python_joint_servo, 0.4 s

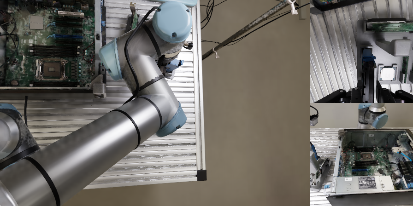R joints 29 -87 120 -133 -94 42, 378 342 151, 18 2 -98, 23 97 6, 24. Camera 197 149 867, 20 7 -98, 98 -3 20
arm.servo_j([0.503, -1.516, 2.092, -2.321, -1.638, 0.737])
arm.gripper.move(0.024)

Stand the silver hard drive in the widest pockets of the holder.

arm.servo_j([0.503, -1.507, 2.100, -2.338, -1.638, 0.736])
arm.gripper.move(0.000)
